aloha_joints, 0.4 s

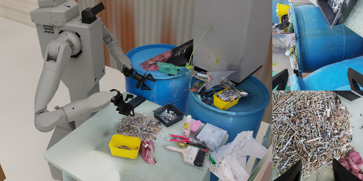R joints -2 -48 35 127 17 -54 45, 411 -118 144, 38 33 -86, 91 -27 30, 47. L joints -18 55 -28 -125 -46 44 5, 444 252 163, 93 0 -37, -37 1 -93, 89. Camera 949 -1442 1317, -29 77 -56, 94 35 0
[-0.318, 0.961, -0.494, -2.188, -0.794, 0.763, 0.086, 0.99, -0.038, -0.842, 0.609, 2.211, 0.291, -0.938, 0.777, 0.52]

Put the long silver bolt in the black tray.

[-0.318, 0.961, -0.494, -2.188, -0.794, 0.763, 0.086, 0.99, -0.355, -0.839, 0.904, 2.120, 0.527, -0.900, 1.149, 0.36]
